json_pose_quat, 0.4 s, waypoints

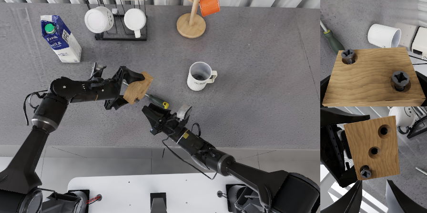R 279 18 143, 68 74 -3, 49 -48 -73, 29. L 341 71 175, 28 -77 -57, 41 -44 80, 88. Camera 66 1 789, 33 -2 -94, -3 -100 1
{"right": {"position": [0.279, 0.018, 0.143], "rotation": [0.511, -0.717, -0.003, -0.473], "gripper": 0.029}, "left": {"position": [0.341, 0.071, 0.175], "rotation": [0.464, 0.847, 0.259, 0.025], "gripper": 0.088}}

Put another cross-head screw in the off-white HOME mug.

{"right": {"position": [0.286, 0.032, 0.154], "rotation": [0.527, -0.694, -0.001, -0.491], "gripper": 0.030}, "left": {"position": [0.341, 0.070, 0.175], "rotation": [0.464, 0.846, 0.261, 0.025], "gripper": 0.047}}
